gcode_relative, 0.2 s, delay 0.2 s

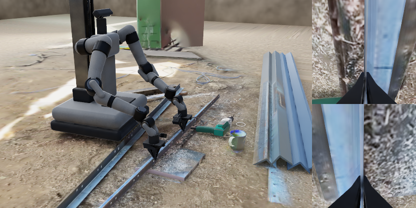R 456 -358 51, 7 -1 -100, 99 -14 7, 3. L 507 9 61, 9 -2 -100, -99 14 -9, 3. Camera 950 -1722 877, -32 88 -34, 94 34 0

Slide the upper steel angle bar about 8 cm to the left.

T1 G91 G1 X1.7 Y9.2 Z-0.6 A0.0 B0.0 C0.0 S0.0
T2 G91 G1 X1.7 Y9.2 Z-0.4 A0.0 B0.0 C0.0 S0.0
